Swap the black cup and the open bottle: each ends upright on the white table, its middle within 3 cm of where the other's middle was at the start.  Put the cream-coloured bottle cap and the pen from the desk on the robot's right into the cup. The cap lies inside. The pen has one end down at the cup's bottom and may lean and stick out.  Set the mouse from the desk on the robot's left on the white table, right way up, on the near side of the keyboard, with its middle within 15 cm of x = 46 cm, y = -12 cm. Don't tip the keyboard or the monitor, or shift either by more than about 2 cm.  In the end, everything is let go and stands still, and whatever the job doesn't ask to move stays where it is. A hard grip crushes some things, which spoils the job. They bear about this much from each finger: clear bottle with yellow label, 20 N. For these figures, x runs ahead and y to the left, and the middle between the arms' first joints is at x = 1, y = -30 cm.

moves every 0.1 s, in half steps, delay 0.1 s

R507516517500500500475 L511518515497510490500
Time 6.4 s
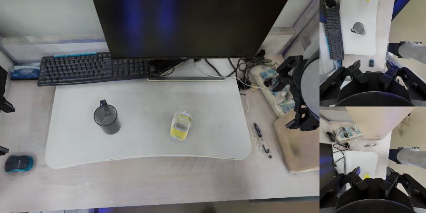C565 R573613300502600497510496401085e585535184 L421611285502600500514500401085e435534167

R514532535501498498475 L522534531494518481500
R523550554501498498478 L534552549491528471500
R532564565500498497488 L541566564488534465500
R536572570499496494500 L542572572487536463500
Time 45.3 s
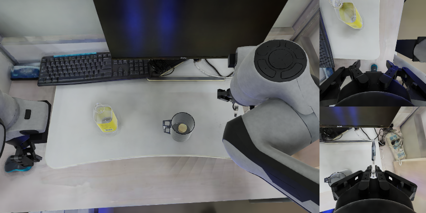C565 R557641320519593533598485486012e576528203 L416651288494600500509501400085e433527189

R450434477552530493490 L404554486496508529500
R449438478552530493490 L406554487496508529500
R448446480553530491490 L409556489496506529500
R447452481553532491490 L412558489496506529500
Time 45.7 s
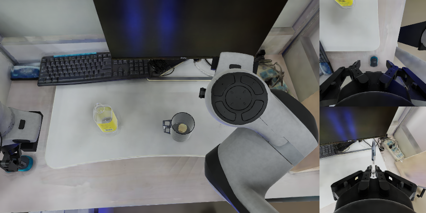C565 R546634318525585547595487472012e570532192 L404657286483599498504499400085e433526195

R444460485551532490490 L420564492497506528500
R443464491549530491490 L429568493499506526500
R465468497539524491490e458532462 L452554498500502517500
R473472500533520492490e461526475 L466554503501500508500
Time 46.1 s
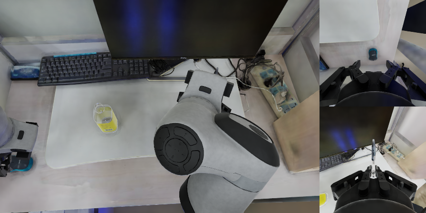C565 R534631315533572560591493458012e561538183 L392665284470595496501496400085e431526206

R480478503529520494490 L471550509
R480482503526518494490 L471548509
R482482504525516493490 L474546509
R487482505523514492490 L480542508
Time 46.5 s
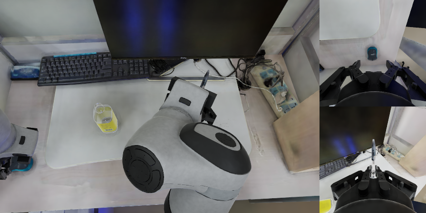C565 R527631314539565565587497451012e556540182 L387673283467594496501496400085e426527215

R492480504522512494490 L484536508
R496480505519510494490 L486530509
R502478504517510493490 L487522508
R509478504515508493490 L488520506
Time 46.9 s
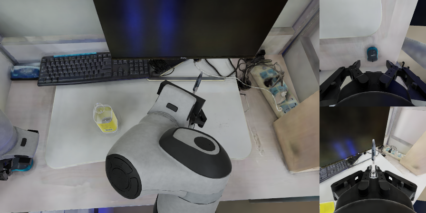C565 R523631314542562567585499448012e552542182 L386677283467594495501495400085e423528220

R514478505515506493490 L488520506
R516478504513506495490 L489522505
R516480504512506494490 L489518505
R516480504512504494490 L492514504
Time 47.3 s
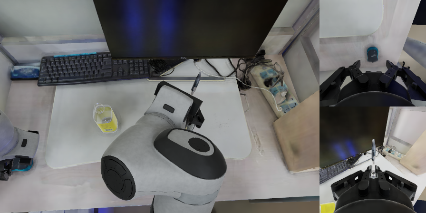C565 R523631314543561567585500447012e551543181 L385679283467594495501495400085e421529222

R514482505511504495490 L494510505
R509488501507502497490 L495506506
R507494500 L496504505
R504498498 L496502505
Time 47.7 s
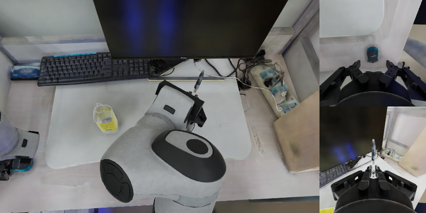C565 R524628315545557569584500445012e551544180 L384680283467594496501496400085e420529224

R504502498 L498502503
R502504497
R502506497
R501506498
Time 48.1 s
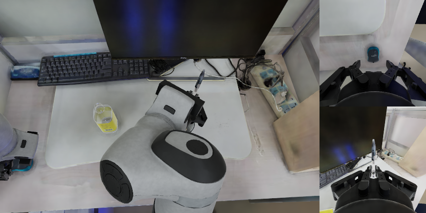C565 R524628315545556569584500445012e551544180 L383680284467594497502497400085e419529224

R500504497
hold
R497502498
R497502498
